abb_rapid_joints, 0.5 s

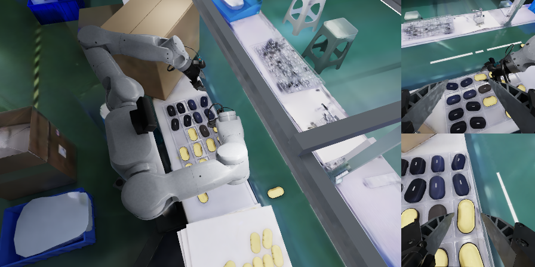R joints -1 -91 -34 -72 90 24 11, 405 201 55, 8 53 -84, 99 -15 0, 54. L joints 33 19 -38 -133 -118 51 19, 355 305 279, 55 -15 -82, -25 -97 1, 83. Camera 96 -401 1087, 16 48 -86, 95 -32 0
T_ROB_R: MoveAbsJ [-0.9,-90.8,-34.5,-72.0,90.4,24.0,10.9], vmax, fine, tool0;
T_ROB_R: g_MoveTo 54.0;
T_ROB_L: MoveAbsJ [33.0,19.0,-37.7,-132.7,-117.6,51.0,19.1], vmax, fine, tool0;
T_ROB_L: g_MoveTo 82.6;

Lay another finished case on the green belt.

T_ROB_R: MoveAbsJ [-2.6,-92.4,-35.3,-69.3,88.7,23.1,12.7], vmax, fine, tool0;
T_ROB_R: g_MoveTo 53.0;
